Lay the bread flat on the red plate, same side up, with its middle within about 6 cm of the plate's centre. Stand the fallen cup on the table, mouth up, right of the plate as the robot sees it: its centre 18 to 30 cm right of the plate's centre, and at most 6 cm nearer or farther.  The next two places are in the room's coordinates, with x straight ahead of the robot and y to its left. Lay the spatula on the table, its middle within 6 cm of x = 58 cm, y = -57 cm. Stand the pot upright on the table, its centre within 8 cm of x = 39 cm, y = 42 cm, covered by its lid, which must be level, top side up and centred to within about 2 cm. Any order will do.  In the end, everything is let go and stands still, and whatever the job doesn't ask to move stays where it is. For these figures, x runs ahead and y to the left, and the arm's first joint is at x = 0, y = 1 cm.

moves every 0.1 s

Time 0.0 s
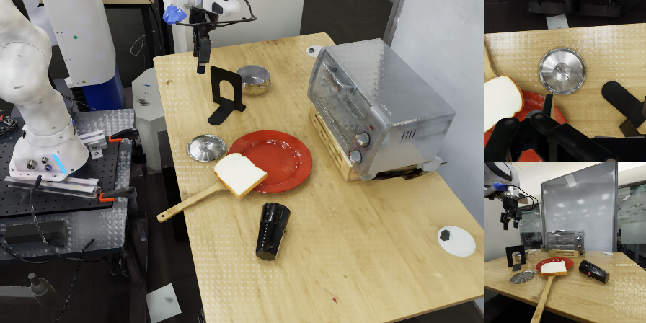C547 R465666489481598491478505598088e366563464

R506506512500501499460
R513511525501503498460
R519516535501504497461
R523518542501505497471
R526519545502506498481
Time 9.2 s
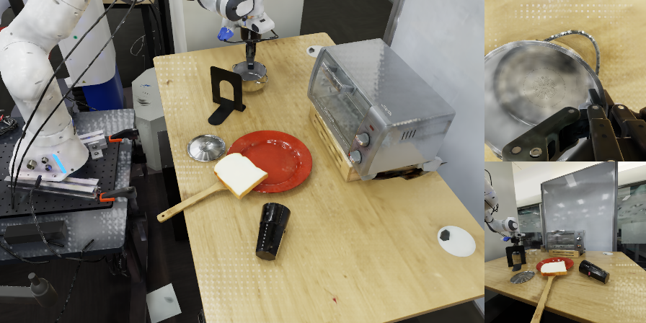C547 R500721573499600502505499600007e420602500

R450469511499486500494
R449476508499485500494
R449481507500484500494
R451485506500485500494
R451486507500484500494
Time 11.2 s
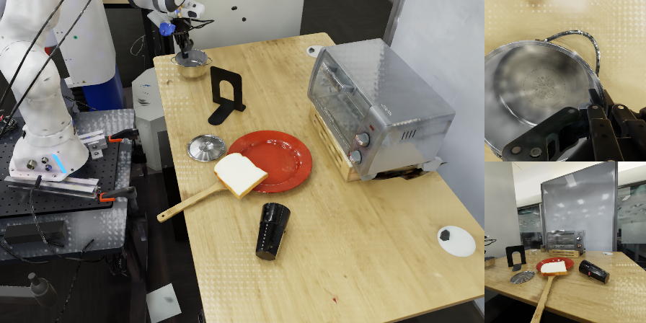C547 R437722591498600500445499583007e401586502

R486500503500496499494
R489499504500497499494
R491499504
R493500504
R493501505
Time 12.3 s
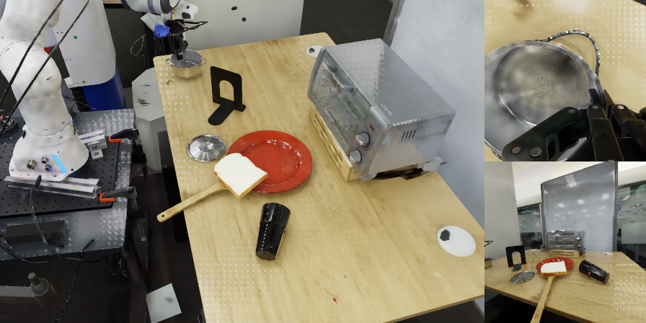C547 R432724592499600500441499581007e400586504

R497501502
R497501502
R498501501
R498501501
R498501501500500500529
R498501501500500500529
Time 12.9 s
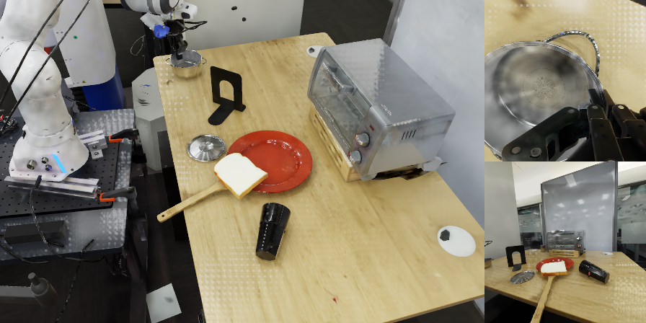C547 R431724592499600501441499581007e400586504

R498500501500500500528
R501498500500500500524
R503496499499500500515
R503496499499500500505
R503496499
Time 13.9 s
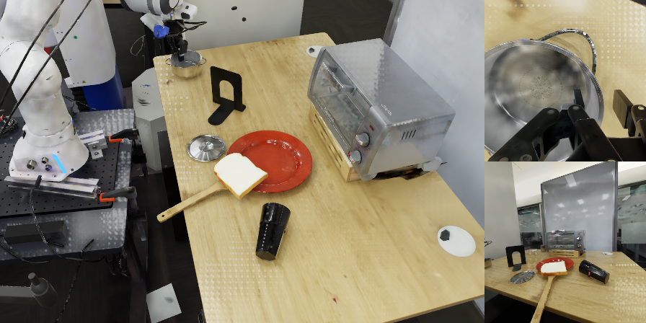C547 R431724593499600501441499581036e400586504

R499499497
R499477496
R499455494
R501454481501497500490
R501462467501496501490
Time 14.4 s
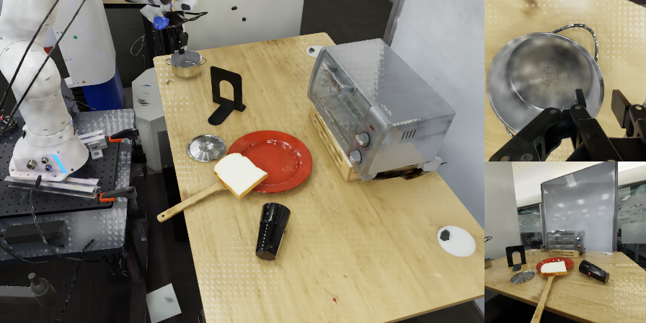C547 R433715591500600500441500581030e397582500

R500477455501495501494
R499491447500494502500
R498497446501494502500
R498499448502493502500
R499498451504493501500
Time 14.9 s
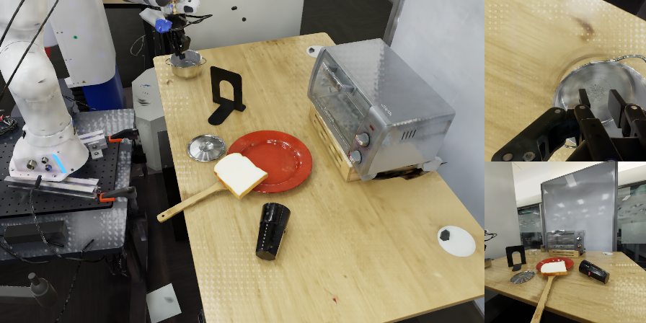C547 R436711572499600497436502577027e392575490

R500498452504493500500
R501497453504494500500
R501497453504494500500
R502496453505494499500
R503497453505494499500
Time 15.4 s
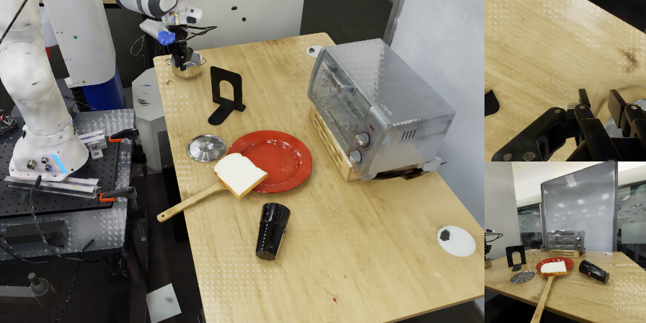C547 R439711554497600496431501572027e387570483

R504497453505493498500
R506497453504493498500
R507497453504494498500
R509497454504494498500
R510497454504494498500
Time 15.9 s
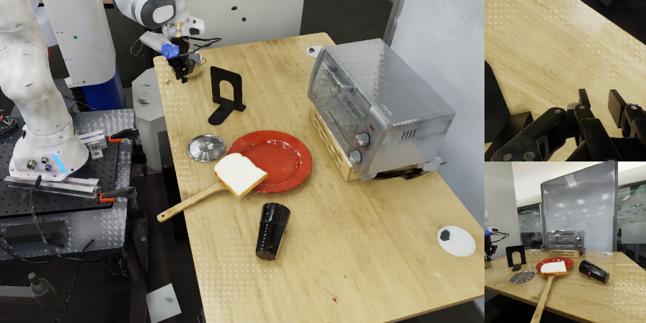C547 R442711537496600497426500568027e382567477

R512497454504494497500
R513498455504494497500
R514498455504494497500
R514498455504493497500
R516499456504493497500
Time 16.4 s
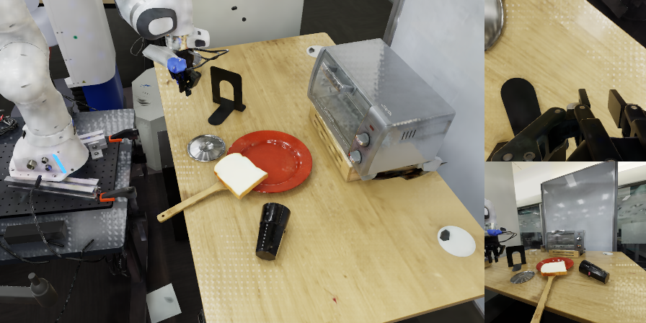C547 R447711518496600497421499562027e378565472

R517499456504494497500
R518499457503494497500
R519500457503494497500
R520500458503494496500
R521500457503494496500
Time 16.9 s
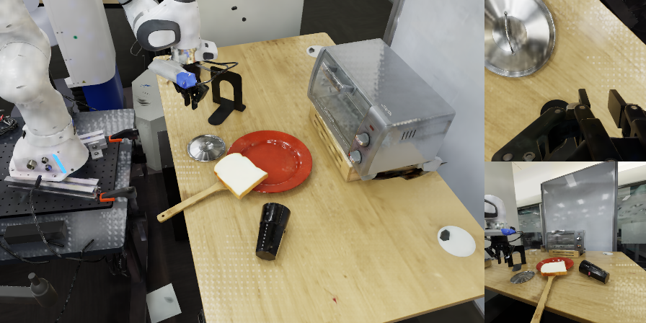C547 R454711500495600497417498556027e378565469

R521501457503493496500
R521501457503493496500
R521502460503494496500
R517502472502495497500
R516502477502496497500
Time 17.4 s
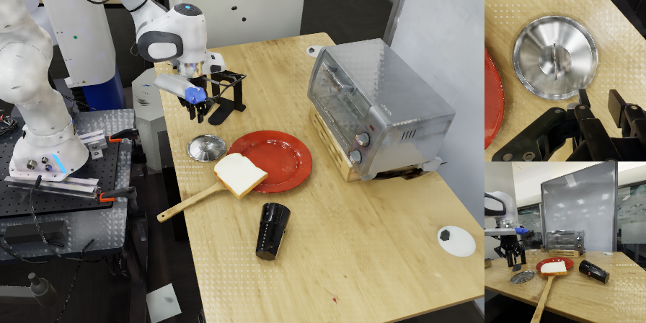C547 R460711485496600498414497551027e379565466

R516503482502496497500
R517503482502496497500
R517504483502497497500
R516505486502497497500
R515505489502497497500
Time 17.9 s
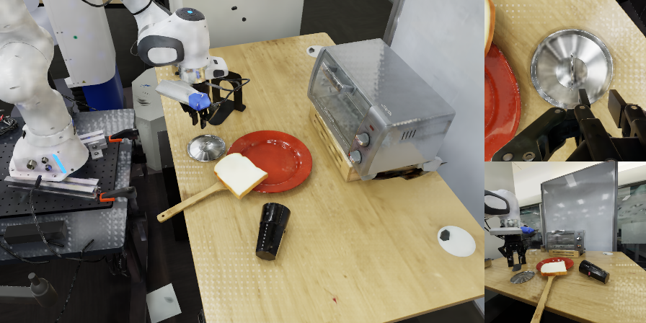C547 R462710478496600498412498548027e380565465

R515505491502498498500
R515505491502498498500
R514505491502498498500
R513506491502498498500
R512505494502498498500
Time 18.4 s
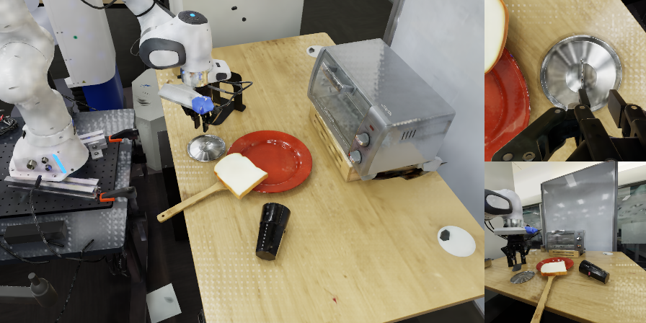C547 R464710475497600498412498547027e381565464

R511505497502499498500
R510505499
R509505500
R509504500
R509504500
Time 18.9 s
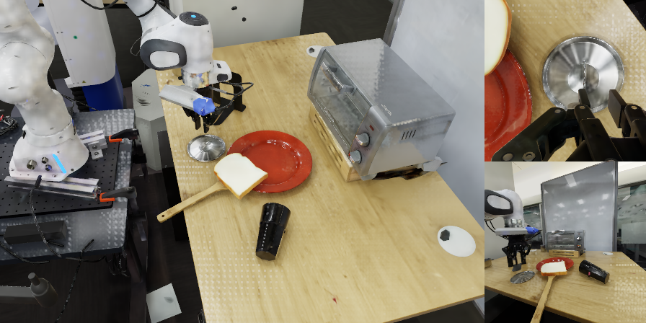C547 R465711474496600499411497546027e382565464

R508504500
R506504500
R504503500
R502501500
hold
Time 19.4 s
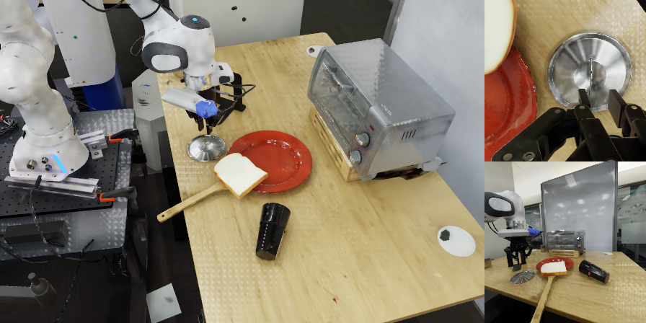C547 R467712474498600500411498546027e385566464

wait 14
R499512501
R498522501
R498531501
R498529501
R499529502
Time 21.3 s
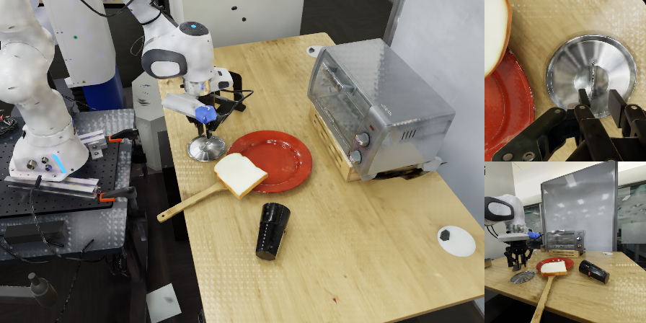C547 R466717474499600500411499546027e388567465

R501526502
R501524503
R501522503
R502520503
R502518503
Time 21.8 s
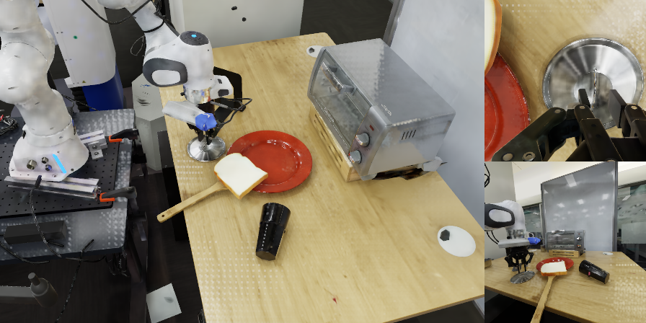C547 R466723474499600500411499546027e394569465

R503517504
R503517504
R503516504
R503513504
R504511504
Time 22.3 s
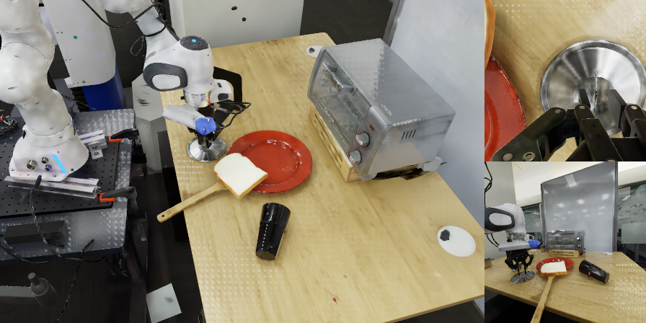C547 R466726474499600500411499546027e396570465

R504509504
R504508504
R503507504
R503507504
R503507504
R502505504
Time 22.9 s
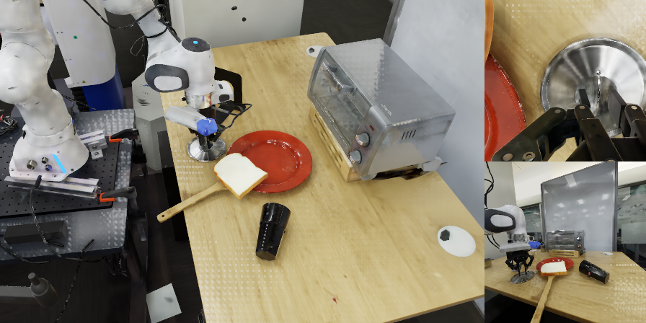C547 R466727474498600500411499546027e398571466

R501503503
hold
hold
hold
hold
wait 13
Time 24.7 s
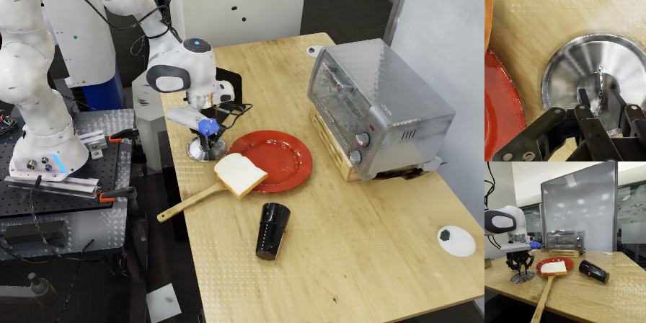C547 R467728475498600500411499546027e399572466

R498500499
R498500499
hold
hold
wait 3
R500500500500500500474
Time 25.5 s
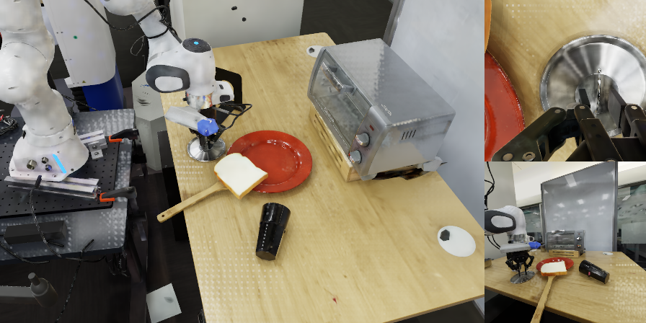C547 R467728475498600500411498546027e399572466

R500500500500500500474
R500500500500500500478
R500500500500500500488
hold
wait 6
R495482511500501500498
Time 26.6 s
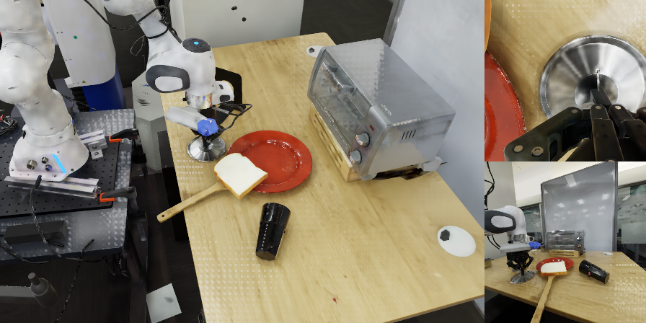C547 R467728475498600500411499546002e397571466

R489463522
R482448534500503500498
R476439541499503500498
R472450543499503501498
R470466542
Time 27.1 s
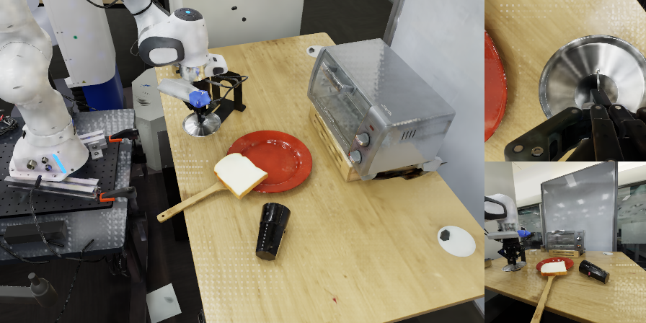C547 R462712488500600501413499549002e382565467

R470480539499503501498
R472491538499503501498
R473497539499503502498
R475499540499503502498
R477499542499503502498
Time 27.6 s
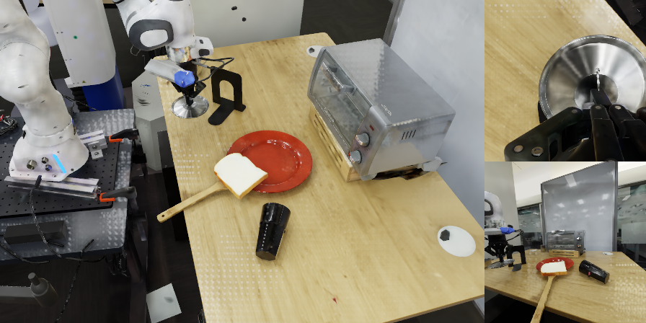C547 R453709502500600500414500551002e374564468

R479499543500503502498
R480498544500503501498
R484498545499503501498
R487498547499504501498
R491498549499503501498
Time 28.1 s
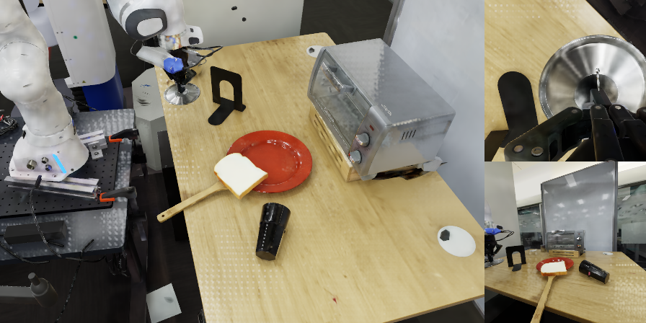C547 R444708520500600501417500555002e372564471

R494500550499503502498
R497503550499503502498
R499505551498503503498
R501507551498502503498
R502507552498502503498
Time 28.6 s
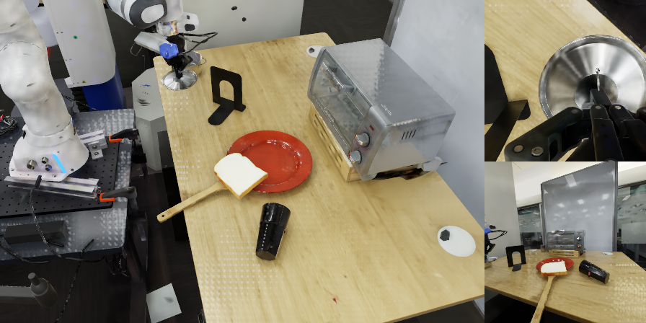C547 R440707538501600502419499559003e375565475

R504508553497502503498
R505508553497502502498
R506508554497502502498
R506508554498503502498
R506509553498503503498
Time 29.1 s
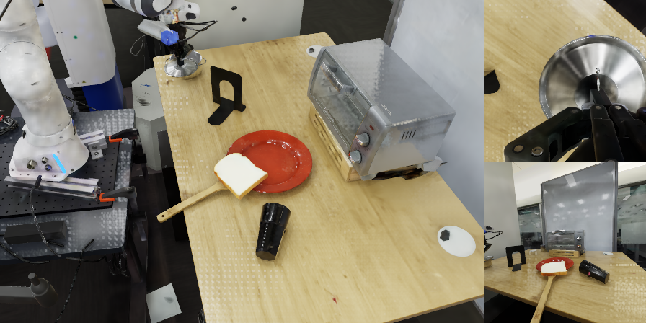C547 R439707557500600503421499562003e383568481

R507509553497503502498
R507509549497502502498
R507509539497501502498
R507513532497501502498
R507515526497501501498
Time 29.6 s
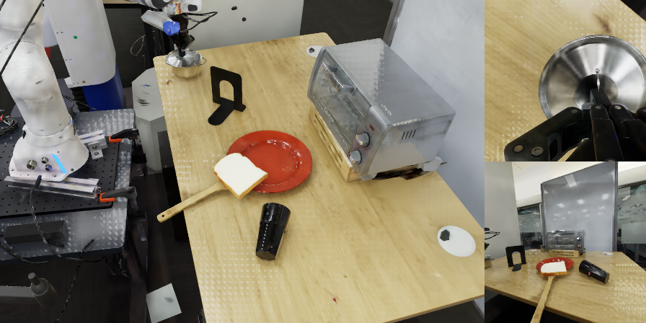C547 R439708572499600503423498564003e390572488

R507517522497501501498
R506516519497500501498
R507515516497500501498
R507513513497500500498
R507512512497500500498
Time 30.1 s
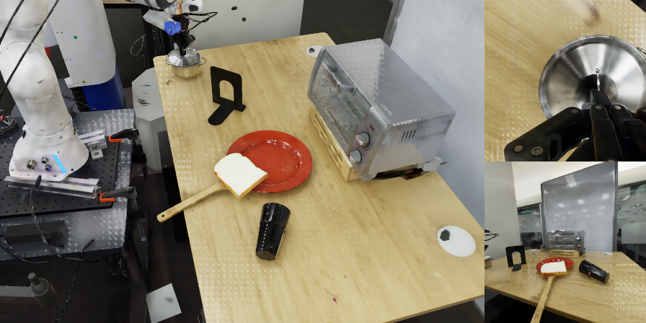C547 R438711578498600503424497565003e394576491

R507512511497500500498
R507512511497500500498
R507511509497500500498
R507510506497500500498
R507509504496500500498
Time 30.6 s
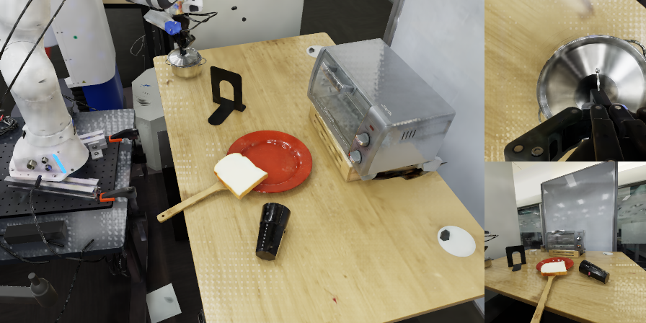C547 R438712581498600503424497565003e395577493

R507508502496500500498
R507507502497499500498
R507507501497499500498
R507507501497499500498
R506506501
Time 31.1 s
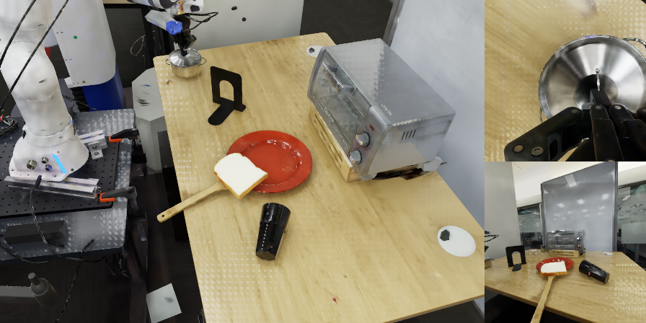C547 R439713581498600502424498565003e396578494

R504505502
R502503502
hold
hold
R499501499
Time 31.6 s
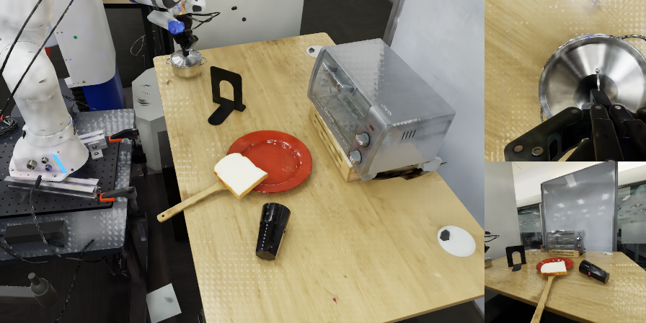C547 R440714581498600500424499564002e398579495

R498501499
R498501499
R499501499
R498501499
R499501499
R499501499
R499501499
R499501499
R499501499
R499501499
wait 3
R499501499500500500524
R499501499500500500524
R499500499500500500521
R500499500500500499511
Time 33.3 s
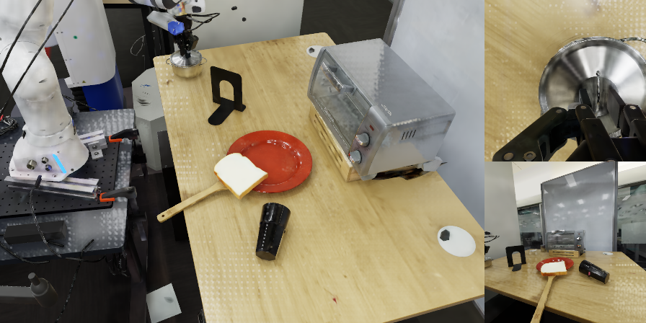C547 R440714581498600500424499564026e398579495

hold
hold
hold
hold
hold
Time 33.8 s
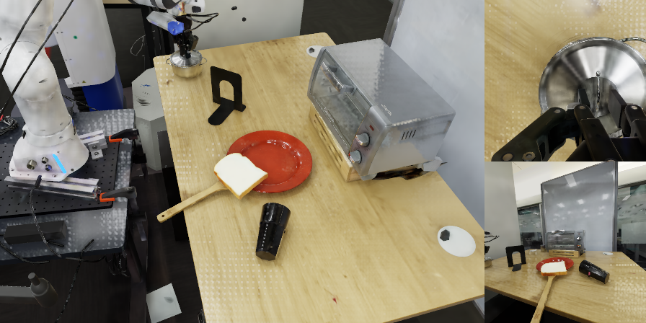C547 R440714581498600500424499564027e398579495

hold
hold
hold
R501482491501501500519
R502465481501502500519
R503465466501502500516
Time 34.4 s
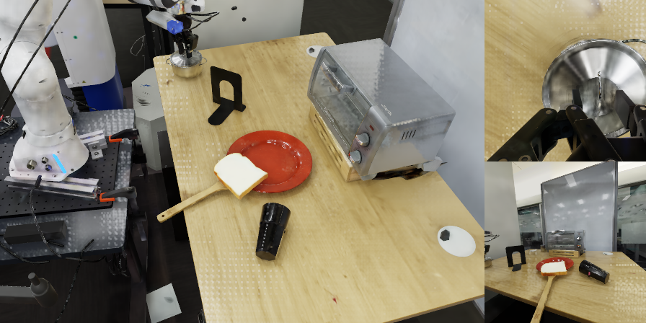C547 R440712579499600500424500565043e396578493

R504470454501503501506
R502479446
R499487459
R499490461501500501500
R499492462502501501500
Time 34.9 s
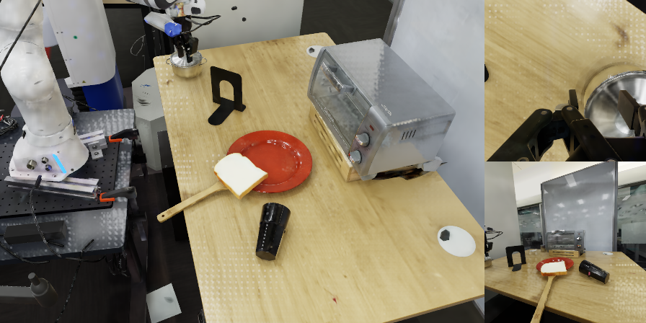C547 R442708563499600498427501568046e389572485

R501492457
R502491467
R504491464503500500500
R504491462503501500500
R505491456503501500500
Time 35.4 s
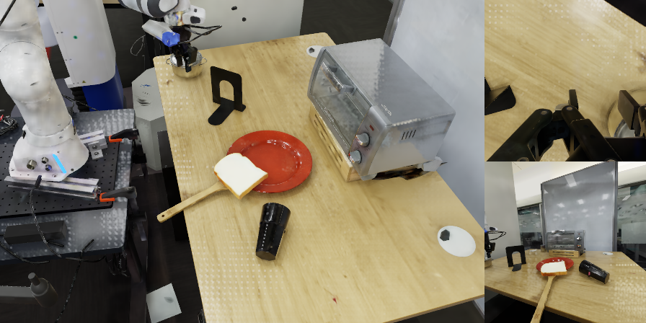C547 R443708551498600498429500570046e385569481

R505491467503500499500
R505491465503500499500
R504491463503501499500
R505492457503501499500
R505491467503500499500
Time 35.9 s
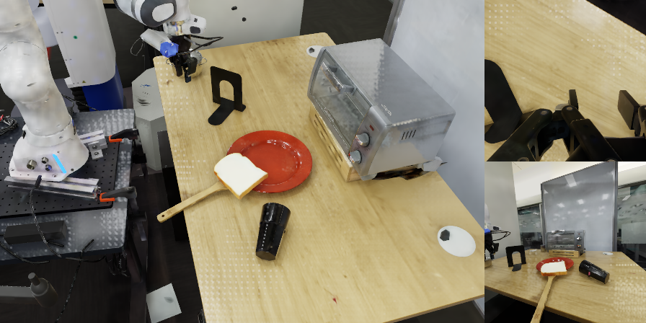C547 R444709535498600498431500573046e380566476

R505491466503500499500
R505491464503501499500
R506492458503501499500
R506492468503500499500
R506492466503500499500
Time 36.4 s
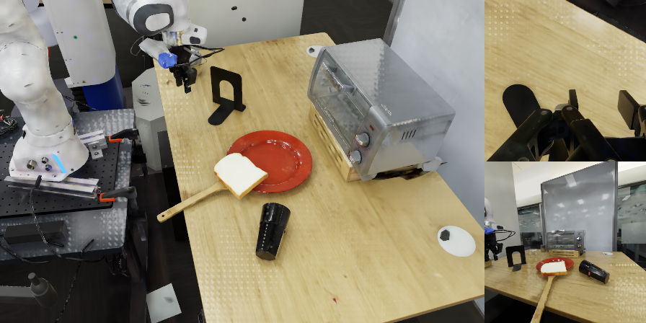C547 R446708521497600498434500575046e375565472

R506492464503500498500
R507492457503501498500
R506492468503500498500
R506492466503501498500
R507492464503501498500
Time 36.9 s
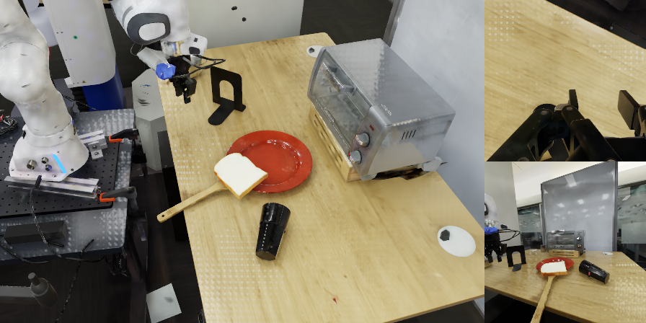C547 R447709507497600498436500577046e372564469

R507493458503501499500
R507493467
R507493466502500498500
R508493464502500498500
R508493458502501498500
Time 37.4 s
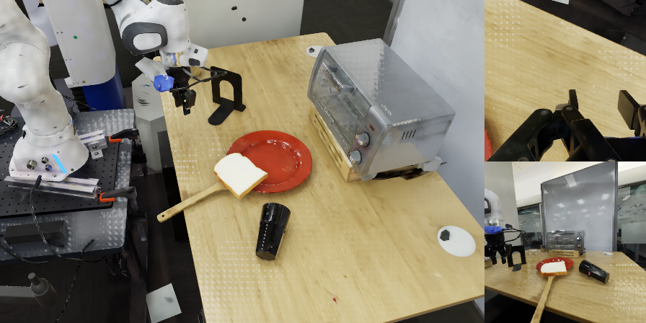C547 R448709495497600498438499578046e370563466

R508493467502500498500
R508493464502500498500
R509493462502500497500
R509493455502500497500
R508493464501499497500
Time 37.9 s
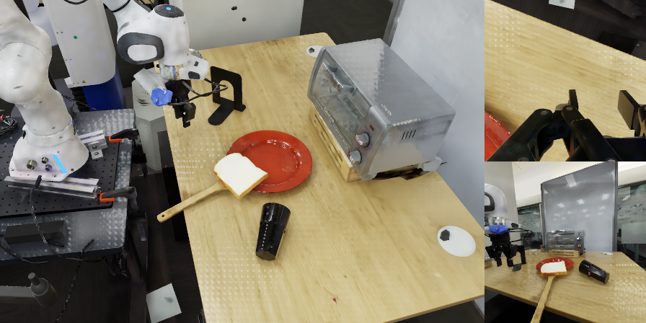C547 R450709479496600500441498581046e369563463

R508493463501499497500
R509493460500499497500
R510493453500500498500
R509493462
R509494461
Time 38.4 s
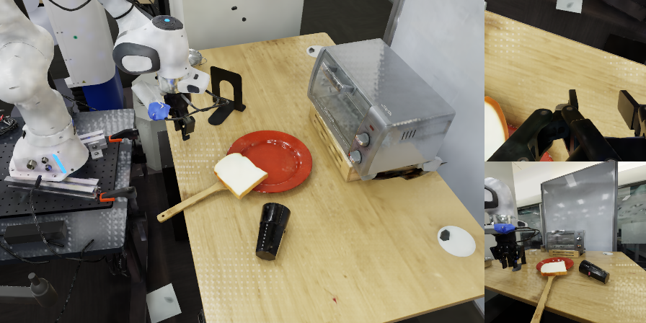C547 R451709466497600500444498583046e368563461

R509494459500499498500
R510494452
R510494461
R512495459500499498500
R513495457500500498500
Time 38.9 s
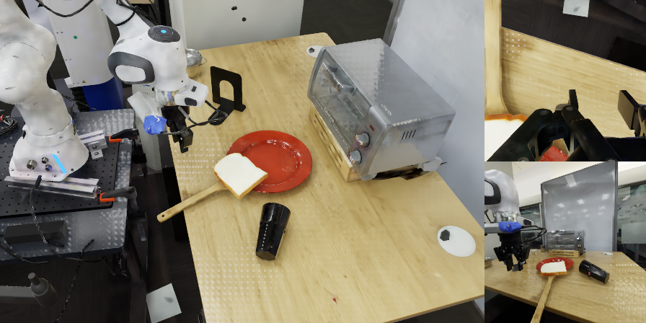C547 R451709454497600501446498584046e368563459

R514496450
R514497459
R514499457499499499500
R514499454499499499500
R514499451499500499500
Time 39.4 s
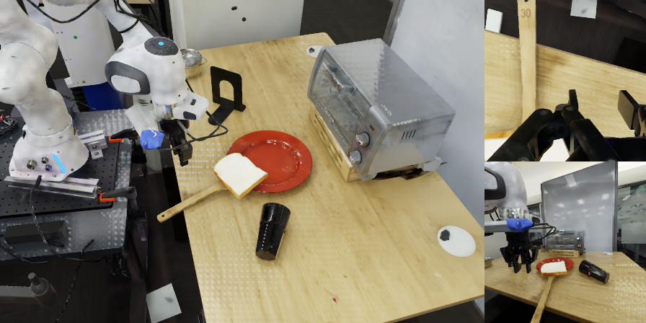C547 R453708439498600501448498586046e370563457

R513499457
R513499461
R512499466
R512499468499498500500
R511499470
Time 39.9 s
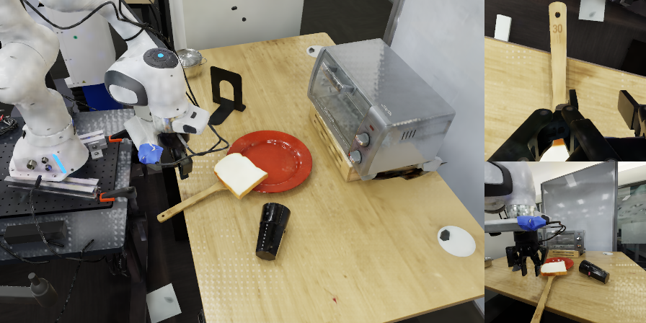C547 R455709429498600501450499586046e374564455

R511498473500499500500
R510498477
R509498479
R508498481
R508497481
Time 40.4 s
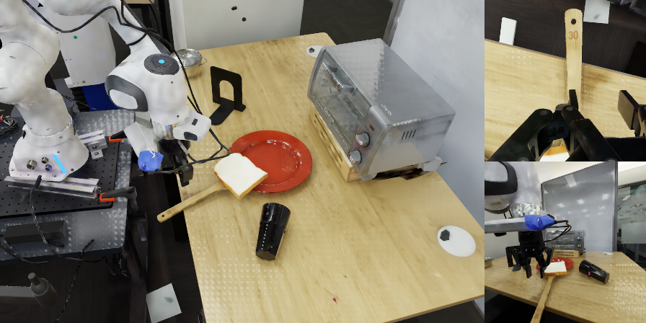C547 R456709423498600500450499587046e377564454

R508497482
R508497485
R508497488
R508497491
R507497492
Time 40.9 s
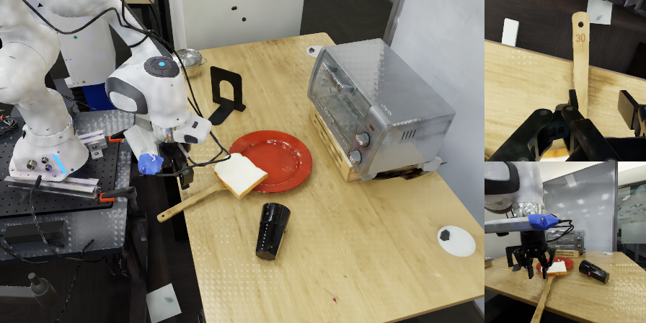C547 R456709421498600499450500587046e378564454

R507497492
R507497492
R506497493
R503498497
hold
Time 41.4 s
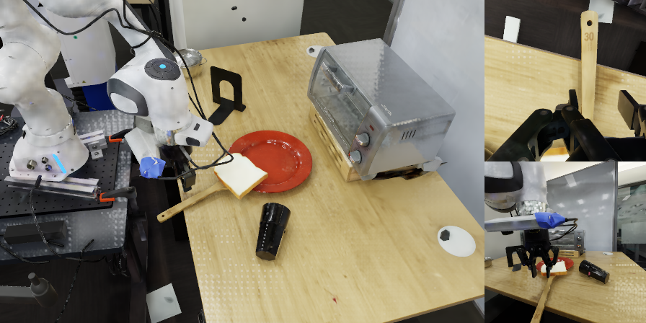C547 R458708419499600500449499586046e379565454

R501500502
R500500502
hold
hold
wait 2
R507512505502500496500
